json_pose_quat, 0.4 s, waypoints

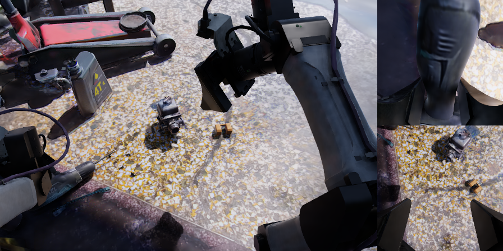R 299 -190 301, 57 48 -66, 64 -77 -1, 87. L 391 267 82, 75 41 -52, 57 -80 19, 44. Camera -123 7 750, 60 -20 -77, -31 -95 0
{"right": {"position": [0.299, -0.190, 0.301], "rotation": [0.143, -0.858, -0.309, -0.386], "gripper": 0.087}, "left": {"position": [0.391, 0.267, 0.082], "rotation": [0.066, -0.816, -0.309, -0.483], "gripper": 0.044}}

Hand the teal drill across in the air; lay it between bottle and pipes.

{"right": {"position": [0.299, -0.190, 0.300], "rotation": [0.148, -0.859, -0.305, -0.384]}, "left": {"position": [0.410, 0.279, 0.059], "rotation": [0.060, -0.880, -0.355, -0.309], "gripper": 0.000}}
